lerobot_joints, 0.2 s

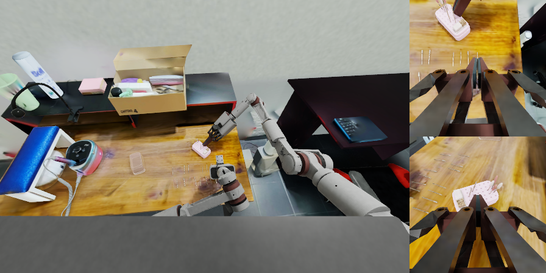R joints 148 -98 -84 -21 33 96 -113, 584 -13 43, -31 63 -71, 90 44 1, 0. L joints -88 -115 165 -90 37 102 -69, 436 -70 79, 50 -1 -87, 7 -100 6, 2. Torso joints 634. Base. Head 0 55. Camera 114 -3 774, 58 -1 -82, 0 -100 1
{"right_j1.pos": 148.2, "right_j2.pos": -97.7, "right_j3.pos": -84.3, "right_j4.pos": -21.1, "right_j5.pos": 32.6, "right_j6.pos": 96.5, "right_j7.pos": -112.7, "right_grip.pos": 0, "left_j1.pos": -88.4, "left_j2.pos": -114.7, "left_j3.pos": 165.4, "left_j4.pos": -90.1, "left_j5.pos": 37.5, "left_j6.pos": 101.6, "left_j7.pos": -69.3, "left_grip.pos": 3, "t1.pos": 633.6, "forward.pos": 0.0, "left.pos": 0.0, "turn_left.pos": 0.0, "pan.pos": 0.0, "tilt.pos": 54.9}

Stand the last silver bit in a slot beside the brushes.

{"right_j1.pos": 147.8, "right_j2.pos": -97.9, "right_j3.pos": -84.7, "right_j4.pos": -21.6, "right_j5.pos": 32.3, "right_j6.pos": 96.6, "right_j7.pos": -112.7, "right_grip.pos": 0, "left_j1.pos": -85.9, "left_j2.pos": -113.8, "left_j3.pos": 165.4, "left_j4.pos": -91.2, "left_j5.pos": 42.8, "left_j6.pos": 98.8, "left_j7.pos": -67.7, "left_grip.pos": 1, "t1.pos": 633.6, "forward.pos": 0.0, "left.pos": 0.0, "turn_left.pos": 0.0, "pan.pos": 0.0, "tilt.pos": 54.8}
